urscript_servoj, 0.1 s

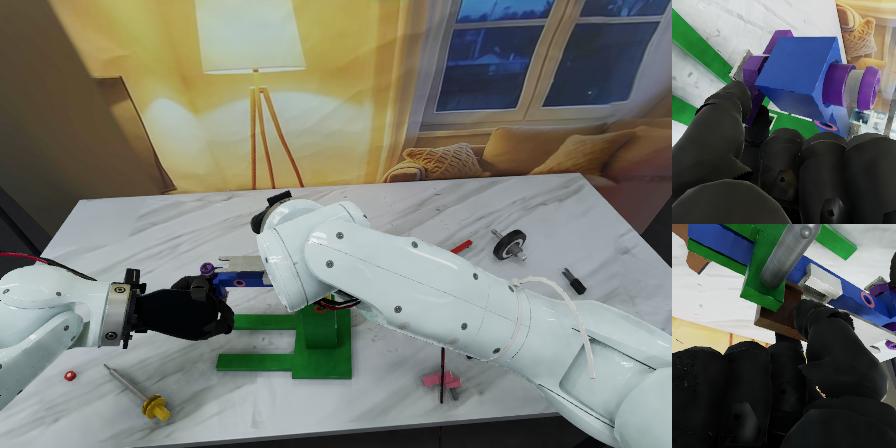R joints -38 -75 26 -108 -66 45 67, 449 81 279, 6 48 -87, -100 9 -2, 8, tips 22 -136 196, 28 -137 191, -1 -111 118, 8 -116 107, 22 -114 97. L joints 83 -29 -68 -103 134 -23 52, 427 196 176, 51 -5 -86, 7 -99 10, 6, tips -3 149 192, 2 151 182, -10 125 107, -2 127 93, 8 125 80. Camera 77 -4 704, 72 -1 -70, -4 -100 -2
servoj([-0.6560, -1.3164, 0.4459, -1.8779, -1.1441, 0.7904, 1.1688]) # right
rq_move(231) # right
set_thumb([0.022, -0.136, 0.196]) # right
set_index([0.028, -0.137, 0.191]) # right
set_middle([-0.001, -0.111, 0.118]) # right
set_ring([0.008, -0.116, 0.107]) # right
set_little([0.022, -0.114, 0.097]) # right
servoj([1.4431, -0.5140, -1.1876, -1.8020, 2.3439, -0.4078, 0.9030]) # left
rq_move(237) # left
set_thumb([-0.003, 0.149, 0.192]) # left
set_index([0.002, 0.151, 0.182]) # left
set_middle([-0.010, 0.125, 0.107]) # left
set_ring([-0.002, 0.127, 0.093]) # left
set_little([0.008, 0.125, 0.080]) # left

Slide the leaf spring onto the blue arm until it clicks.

servoj([-0.6886, -1.3243, 0.4663, -1.8744, -1.1761, 0.7666, 1.1689]) # right
rq_move(255) # right
rq_move(255) # left
set_index([0.002, 0.152, 0.183]) # left
